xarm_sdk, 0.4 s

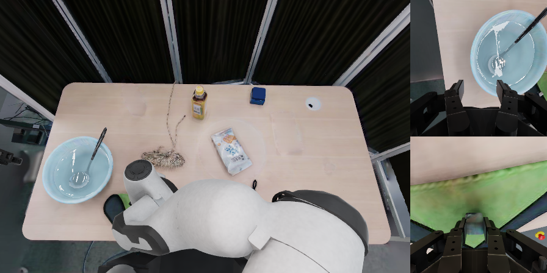R 238 180 49, -30 8 -95, -27 -96 0, 24. L 367 605 230, -1 -25 -97, -1 -97 25, 48. Camera 215 -20 912, 37 2 -93, 6 -100 1
right.set_servo_cartesian([237.5, 179.7, 48.9, 179.8, 18.2, -15.8])
right.set_gripper_position(236)
left.set_servo_cartesian([366.7, 604.8, 230.0, 165.3, 0.5, -0.5])
left.set_gripper_position(484)

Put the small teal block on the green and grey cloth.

right.set_servo_cartesian([239.0, 180.6, 47.6, 179.8, 18.2, -15.9])
right.set_gripper_position(1)
left.set_servo_cartesian([366.7, 605.0, 229.7, 165.3, 0.5, -0.5])
left.set_gripper_position(489)
